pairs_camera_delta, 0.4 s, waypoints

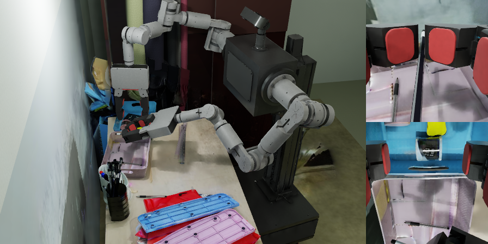R -256 -28 2051, 0 83 56, 100 3 -3, 106. L -282 46 1909, -88 20 44, 29 -50 82, 1. Camera 1261, 0 -83 -56

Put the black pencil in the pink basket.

R: position x=+0 y=+0 z=+0 rotation rx=+0.0 ry=+0.1 rz=+0.1 grip=-1 | L: position x=-1 y=-2 z=+2 rotation rx=-0.4 ry=+0.4 rz=+0.3 grip=-1
